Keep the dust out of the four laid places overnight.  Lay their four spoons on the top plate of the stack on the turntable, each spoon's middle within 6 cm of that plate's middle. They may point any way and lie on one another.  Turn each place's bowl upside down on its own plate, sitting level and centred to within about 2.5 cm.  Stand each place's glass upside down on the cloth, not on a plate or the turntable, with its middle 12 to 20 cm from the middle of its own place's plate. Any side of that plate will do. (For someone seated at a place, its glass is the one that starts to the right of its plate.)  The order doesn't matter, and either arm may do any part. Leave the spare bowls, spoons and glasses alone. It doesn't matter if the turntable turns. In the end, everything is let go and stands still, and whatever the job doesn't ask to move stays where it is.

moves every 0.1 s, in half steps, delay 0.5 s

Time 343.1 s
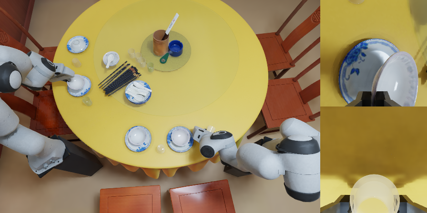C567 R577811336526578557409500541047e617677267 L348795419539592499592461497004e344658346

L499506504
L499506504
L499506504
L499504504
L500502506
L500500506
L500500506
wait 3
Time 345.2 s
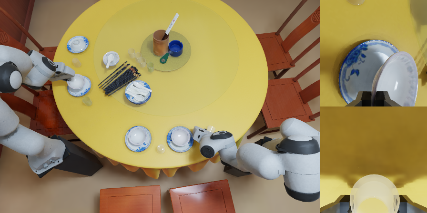C567 R577811336526578557409500541047e617677267 L349793420537593498593463498004e344658344

R500480497490500504490 L556450457503490503497
R499472499483500506490 L562456454503488503497
R497464497477500509490 L573456454504488504497
R499464499477500509490 L559462460504490504497
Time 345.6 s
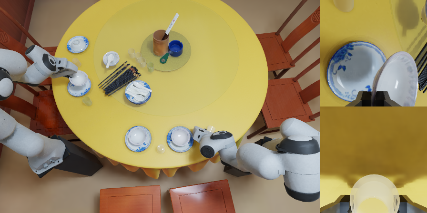C567 R577811336526578557409500541047e617677267 L358782419535594498594465502004e342654335

R500464500468498510490 L562464460506490503497
R501466501462498513490 L564466459504488501497
R500464503458498515490 L573466457504488501497
R501468501463500512490 L557472461504490501497
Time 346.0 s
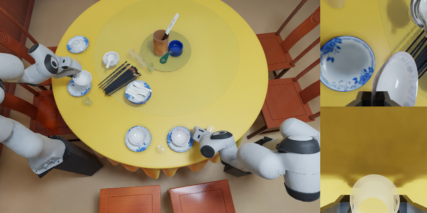C567 R576811335525579556409499541047e618676268 L367775415533594499594467506004e340651327

R500468497461500512490 L560474461506490503497
R497470492458498515490 L563474461506488503497
R494470492455498518490 L574474458506488503497
R497470494462500516490 L559478465504490501497
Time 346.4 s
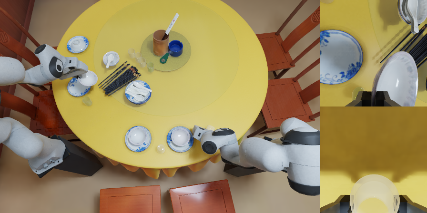C567 R575808335521585549409499541047e620671273 L378771411531595500595469509004e339650323

R496466499462500516490 L562478462506490500497
R494466497461500518490 L563480464506488500497
R491466497459498519490 L573480462506488500497
R493468502466498517490 L559482468506490500497
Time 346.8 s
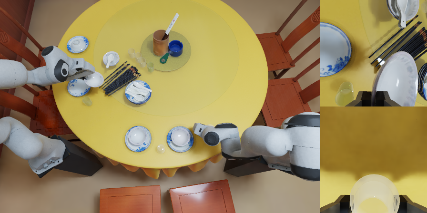C567 R575806335517591537409501541047e622666284 L388768407530595502595470513004e340650320

R493466504468498519490 L563482469506490500497
R492466503466498520490 L568484474506488500497
R490464504465498522490 L577484472506488500497
R492466509473498519490 L565486479506490500497
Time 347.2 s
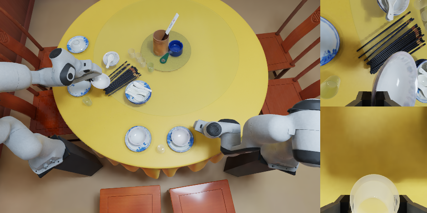C567 R574805335513597522409503541047e624662294 L399767403529596504594471516004e341649318

R490464513472498520490 L570492479507490498497
R489464511471498522490 L575496481506488497497
R485466510468498522490 L585500479504488499497
R485466513473498519490 L569502483504490499497
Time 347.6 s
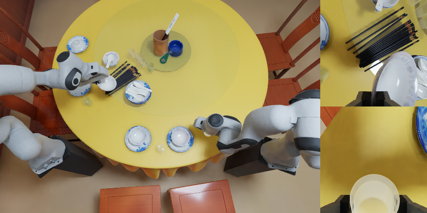C567 R573805334508599507409504541047e626660302 L410765398528596506594472520004e343649317

R480466514472498517490 L573502485504490499497
R479466513469496520490 L579504485506488497497
R478466512465496522490 L590504482506488497497
R478468514473498519490 L573504485504490496497
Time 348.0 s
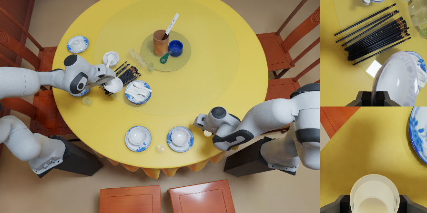C567 R573804333501600493409504541047e628659308 L420763394528596508593471523004e345650317

R476470516473498522490 L578506483504490496497
R475472515472498523490 L579508485504488496497
R475476512468498525490 L590508482504488496497
R476478516475498520490 L575506486503490494497
